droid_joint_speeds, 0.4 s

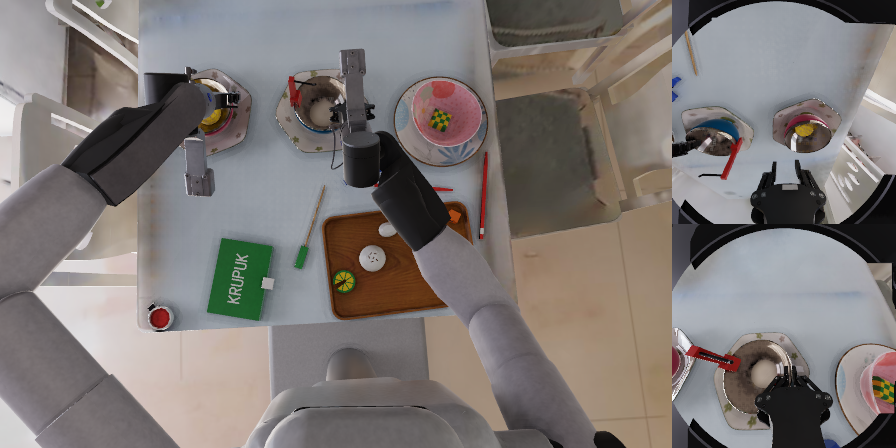R joints 34 1 -37 -71 57 44 -53, 598 -26 65, 67 1 -75, -1 -100 -2, 5. L joints -101 38 124 -75 45 -35 -29, 590 220 144, 44 -6 -89, 11 99 -1, 35. Camera 201 25 1012, 15 -1 -99, -6 -100 0

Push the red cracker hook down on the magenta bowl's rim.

[0.00, 0.00, 0.00, 0.00, 0.00, 0.00, 0.00, 1.00, 0.25, -0.04, -0.16, -0.47, 0.59, 0.70, -0.03, 0.64]
